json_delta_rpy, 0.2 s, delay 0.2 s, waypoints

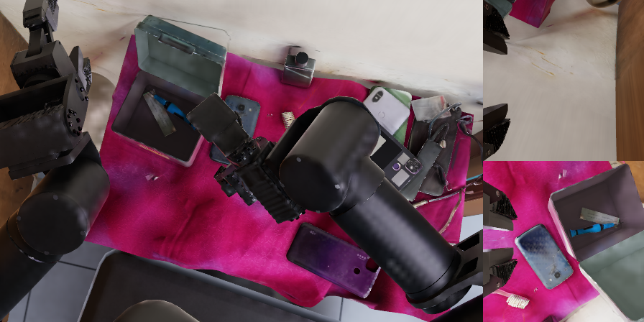R 340 60 101, 19 25 -95, 86 -50 4, 22. L 417 339 262, 68 31 -67, 51 45 73, 62. Camera 200 9 1060, 14 5 -99, 32 -95 0

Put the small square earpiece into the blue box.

{"right": {"position": {"x": -3.6, "y": -44.5, "z": -18.8}, "rotation": {"roll": -7.2, "pitch": 5.3, "yaw": -7.9}}, "left": {"position": {"x": 0.4, "y": -0.5, "z": -0.4}, "rotation": {"roll": 0.0, "pitch": 0.0, "yaw": -0.1}}}
